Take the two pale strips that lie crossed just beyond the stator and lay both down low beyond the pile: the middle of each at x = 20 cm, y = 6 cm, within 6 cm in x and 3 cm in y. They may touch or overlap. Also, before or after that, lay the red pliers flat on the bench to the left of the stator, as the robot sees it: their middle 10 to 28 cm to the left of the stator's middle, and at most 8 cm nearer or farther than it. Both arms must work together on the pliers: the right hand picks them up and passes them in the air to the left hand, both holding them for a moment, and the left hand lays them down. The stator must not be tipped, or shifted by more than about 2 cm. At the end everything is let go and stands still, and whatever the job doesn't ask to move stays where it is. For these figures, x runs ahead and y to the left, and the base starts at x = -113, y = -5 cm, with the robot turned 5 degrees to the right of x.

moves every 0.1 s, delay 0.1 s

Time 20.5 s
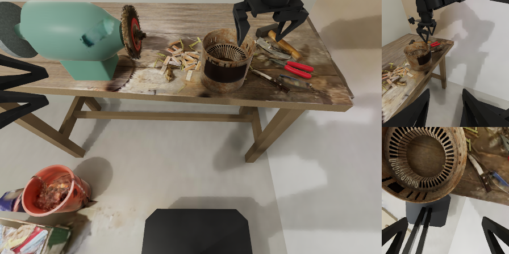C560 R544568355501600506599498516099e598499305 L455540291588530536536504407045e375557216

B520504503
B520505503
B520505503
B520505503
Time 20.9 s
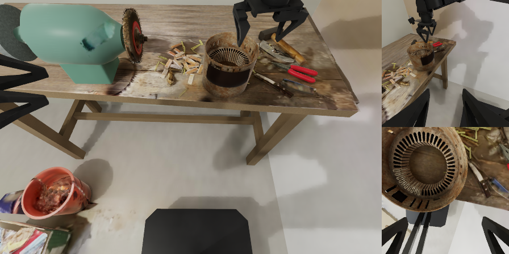C560 R544568355501600506599498516099e598499305 L455540291588530536536504407045e375557216

B520505504
B520504504
B520504503
B520504503
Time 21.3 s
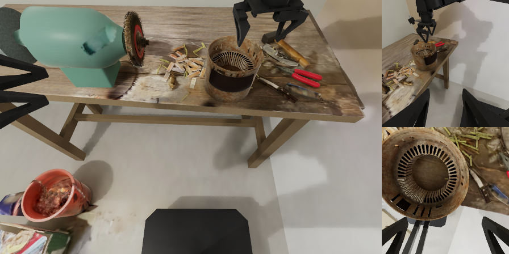C560 R544568355501600506599498516099e598499305 L455540291588530536536504407045e375557216

B520505503
B520505503
B520505503
B520505503
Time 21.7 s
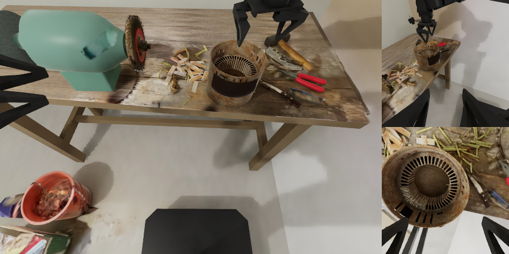C560 R544568355501600506599498516099e598499305 L455540291588530536536504407045e375557216

B520504503
B520504503
B519504504
B519505503
